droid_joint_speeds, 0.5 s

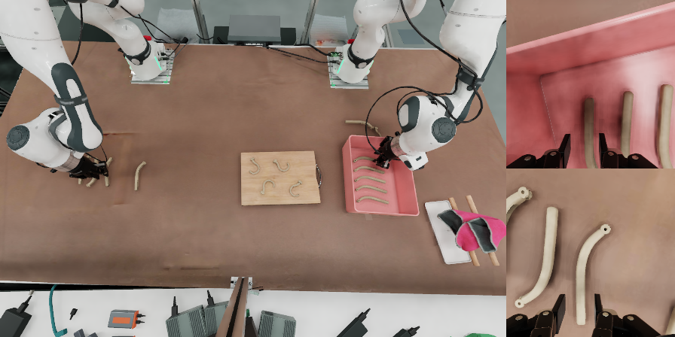R joints 16 30 -25 -119 22 146 137, 580 -616 41, 0 0 -100, -32 95 -1, 35. L joints 12 19 -7 -132 5 143 -76, 480 566 43, -14 3 -99, 95 -26 -14, 35. Camera 839 27 932, -32 0 -95, -1 100 0

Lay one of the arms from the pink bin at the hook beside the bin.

[0.00, 0.00, 0.00, 0.00, 0.00, 0.00, 0.00, 0.60, -0.01, 0.08, 0.02, 0.02, 0.02, 0.05, -0.02, 0.60]
